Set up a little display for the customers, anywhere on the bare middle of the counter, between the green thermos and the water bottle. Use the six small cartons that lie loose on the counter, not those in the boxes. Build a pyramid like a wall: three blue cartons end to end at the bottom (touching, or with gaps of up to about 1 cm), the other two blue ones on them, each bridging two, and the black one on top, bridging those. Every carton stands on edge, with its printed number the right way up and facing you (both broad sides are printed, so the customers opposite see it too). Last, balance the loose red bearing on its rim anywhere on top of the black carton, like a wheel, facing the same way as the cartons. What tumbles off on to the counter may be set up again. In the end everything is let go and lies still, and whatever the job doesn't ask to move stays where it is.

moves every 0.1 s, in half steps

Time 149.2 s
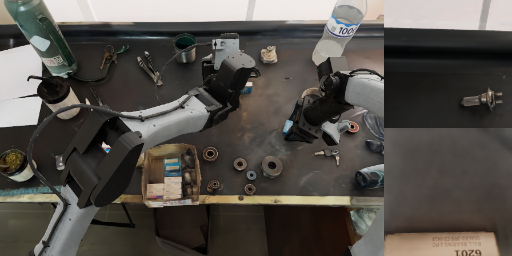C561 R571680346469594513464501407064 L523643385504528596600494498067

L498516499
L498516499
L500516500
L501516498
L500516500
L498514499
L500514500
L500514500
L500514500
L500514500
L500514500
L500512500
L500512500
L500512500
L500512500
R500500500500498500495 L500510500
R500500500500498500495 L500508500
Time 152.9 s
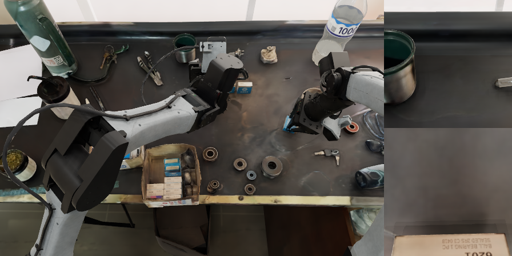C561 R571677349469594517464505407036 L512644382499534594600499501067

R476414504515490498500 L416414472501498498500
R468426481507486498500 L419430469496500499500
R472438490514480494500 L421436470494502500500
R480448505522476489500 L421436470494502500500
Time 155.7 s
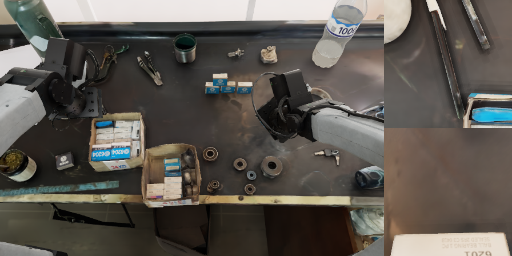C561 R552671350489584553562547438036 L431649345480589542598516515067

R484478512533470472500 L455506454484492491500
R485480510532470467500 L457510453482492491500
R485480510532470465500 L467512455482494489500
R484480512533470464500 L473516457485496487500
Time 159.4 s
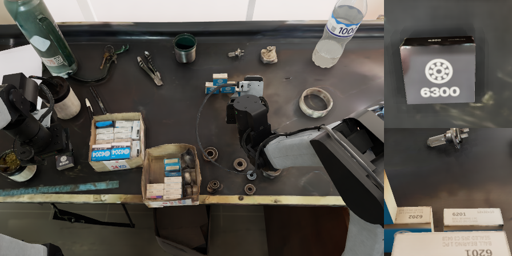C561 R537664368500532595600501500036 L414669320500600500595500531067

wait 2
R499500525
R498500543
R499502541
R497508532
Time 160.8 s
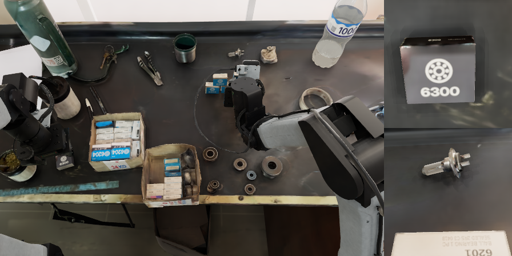C561 R536665382502531595600501497036 L414669320500600500595500531067

R486516504496496499500
R489514501496496499500
R490510499496496499500
R492508498
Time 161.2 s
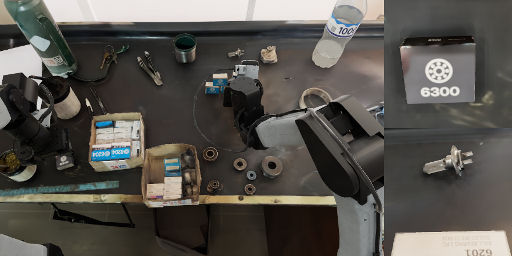C561 R536666383502531595600501497036 L414669320500600501595500531067

R490508497
R491510495496496499500
R493508496496496499500
R495508496
R495504496
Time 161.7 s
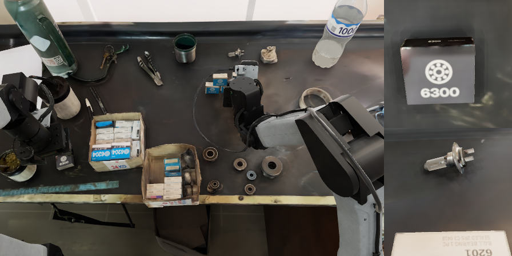C561 R536666382502532595600501498036 L414668320500600501595500531067

R497504497
hold
hold
hold
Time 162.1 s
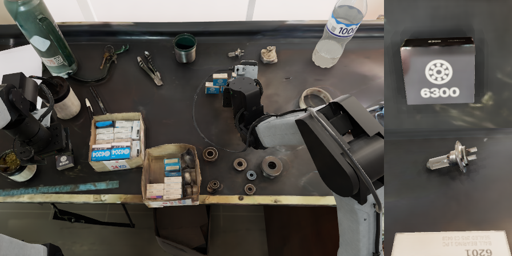C561 R535666382501532595600501499036 L414668320500600501595500531067

hold
R501506498 L496514507488498497500
R501510498 L492526514479498492500
R501510498 L489548518468498489500
R502508499 L490564512462498487500
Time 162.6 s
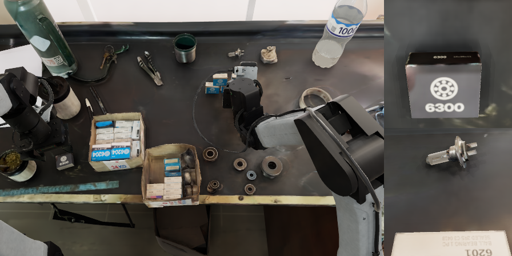C561 R535668382501533594600501499036 L413670323502600493595500532067

R502502499500500500514 L497562503468500487500
R502502499500500500512 L501558498476500489500
R501502498500500500506 L504546493484500491500
L505540489485500494500
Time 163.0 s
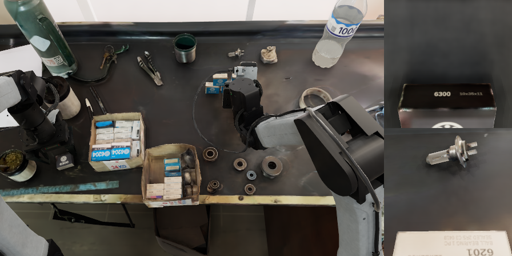C561 R535668382501533594600501499048 L412678323507598480594500533067

R500482500504500501500 L505530491489502495500
R499462504507500504500 L504524493491502495500
R497442503509500505500 L504520495493502496500
R496426505512500508500 L504520493493500496500
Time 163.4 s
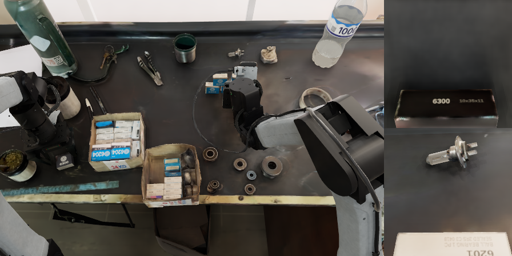C561 R535668382501533594600500499048 L412678323507597478595500533067

R496414507514500508500 L502520492493500496500
R496418507512500508500 L502520492493500496500
R496422505510500507500 L502516492495500496500
R496426505511500505500 L503508497
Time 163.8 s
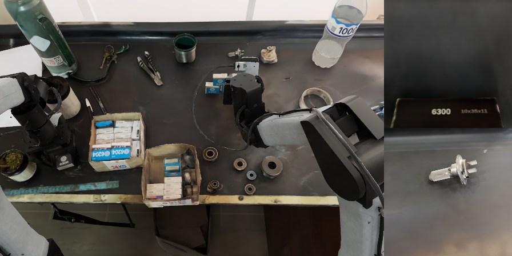C561 R535662382501531595600502499048 L413680322509597476594500533067

R496424507510500507500 L503504497
R496424507510500507500 L501504496
R496424507512500508500 L501504496
R496424505512500508500 L501504496
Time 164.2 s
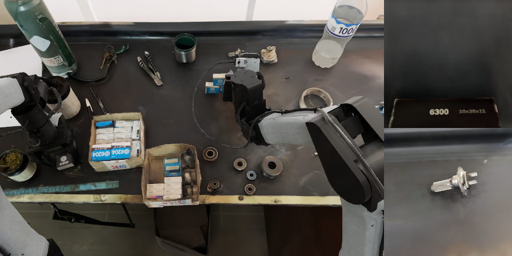C561 R535659383500530595600502499048 L413680322509597476595499533067

R496428505510500507500 L501504496
R498430506510500507500 L501504496
R498434506510500507500 L501502496
R496440505511500505500 L501502496
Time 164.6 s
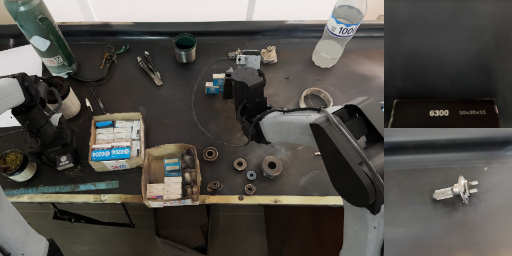C561 R535657383500529596600503499048 L413681322509597476595499533067

R497446503509500505500 L501502496
R497446503509500505500 L501502496
R499446504509500505500 L501502496
R499446504509500505500
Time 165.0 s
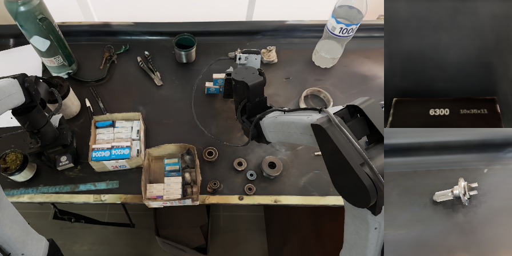C561 R535656383500529596600503499048 L413681322509596475595499533067

R496452505509500505500
R499470504505500504500
R500494500
R501506498
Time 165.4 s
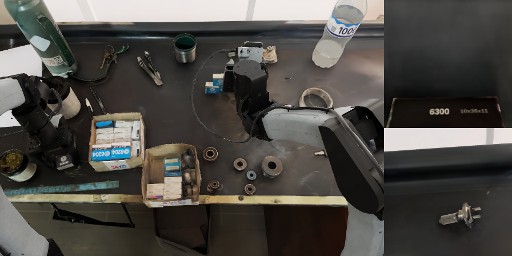C561 R534649384499525597600505499048 L413681322509596475595499533067

R501506498
R501506498
R501506498
R501504498
R501506498
R500506500
R500504500
R500504500
R500504500
hold
hold
R500504500
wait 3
L500500500500500500495
L500500500500500500495
L500500500500500500493
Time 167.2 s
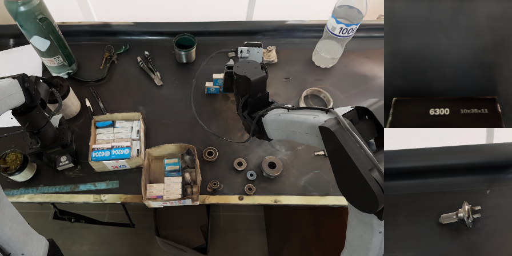C561 R534649384499525597600505499048 L413681322509596475595499533061

L500500500500500500493
L500500500500500500493
L500500500500500500493
L500500500500500500493
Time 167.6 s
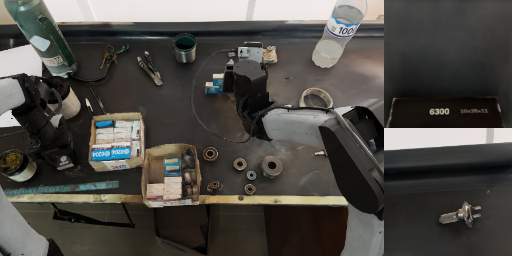C561 R534649384499525597600505499048 L413681322509596475595499533050

L500500500500500500493
L500500500500500500493
L500500500500502500493
L500500500500502500493
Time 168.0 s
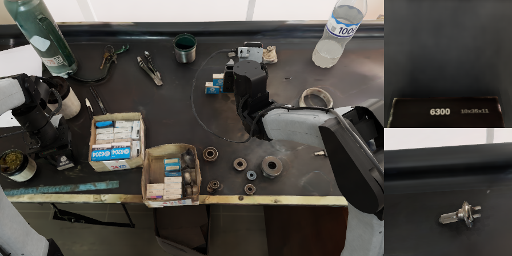C561 R534649384499525597600505499048 L413681322509596475595499533040

L500500500500500500493
L500500500500500500493
L500500500499500502493
L500500500499500502493
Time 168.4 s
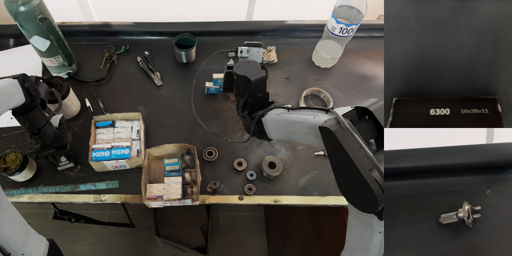C561 R534649384499525597600505499048 L413681322509596475595499533035

L498500499499500502495
R504472501505502504500 L495492509504500501495
R507442504513502506500 L493484519508500502506
R507434504514502508500 L494480521510500503500
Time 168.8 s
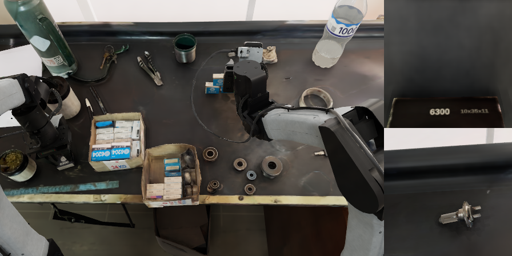C561 R534649384499525597600505499048 L413681322509596475595499533035

R530414504511504505500 L492454543523502506500
R557398505510506503500 L488426565535502510500
R557406505507500498500 L503414540533506509500
R540424505505492491500 L519412505525508507500
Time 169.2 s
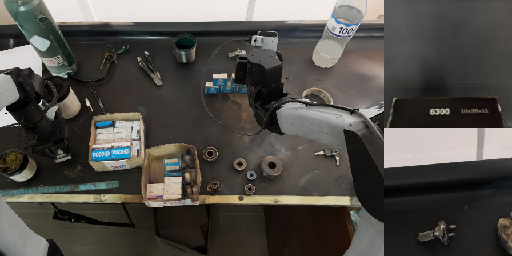C561 R542642384502525597600505496048 L412676325507598483595499533035

R518450501498482485500 L535424470515512504500
R504460501497484487500 L531452465506510502500
R504454501499480487500 L531464455505512504500
R512446503499478487500 L536464446507514506500
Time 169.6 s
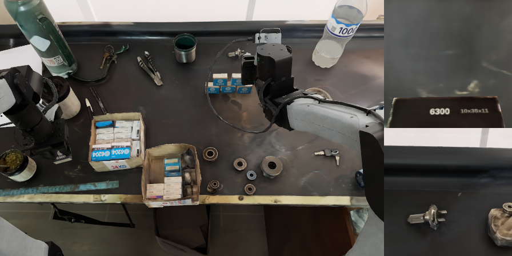C561 R545643384498533594600498503048 L417668321506599488596498528035

R515442504500478485500 L538460444509514507500
R517440507498474485500 L537456458522518510500
R515444504497468482500 L536460468533520515500
R522448504495462482500 L539460473541522516500
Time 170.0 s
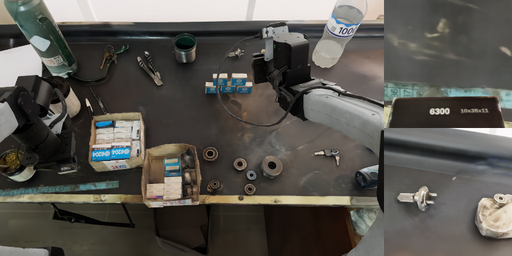C561 R550643383490545589598489517048 L425663312501600498599500515035

R522450502495460482500 L535458479546520515500
R521452500494456484500 L535462479544520512500
R519454499496454486500 L537464479542520512500
R518458497496452491500 L541464480541522509500
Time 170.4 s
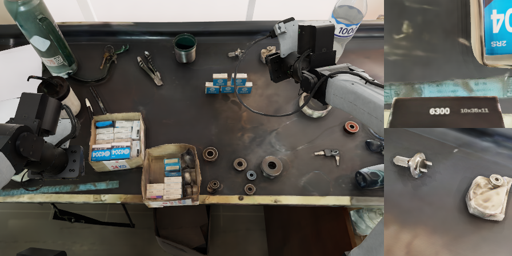C561 R558644383479557580593486535048 L433657308497597523600503501035

R516462494498452493500 L540464482542524507500
R515474492497452497500 L544466483540526505500
R513484489496450499500 L549468482539528503500
R514496487497450503500 L553472482535530501500
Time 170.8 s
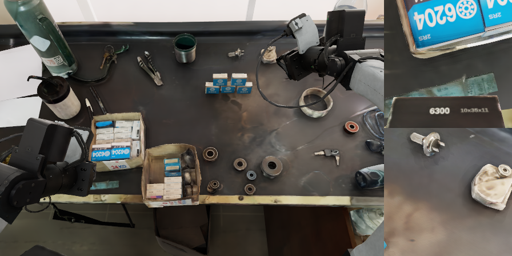C561 R564642380465563569584488553048 L442652304503590543598505482035

R513510485496450507500 L557474483531530500500
R507516481495452511500 L565484489527532501500
R503512480498454514500 L572492493524532503500
R495498488505464512500 L547494496518520503500
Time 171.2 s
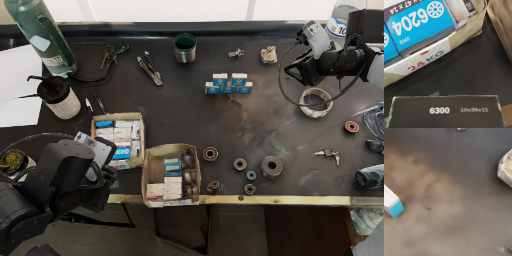C561 R568646376449565557573497568048 L455650302515583553592508462035

R493494490507468512500 L542498512515510504500
R493494490506470514500 L552498531517506505500
R497500487506470516500 L566502537516508509500
R500500494505478512500 L541502526510502507500
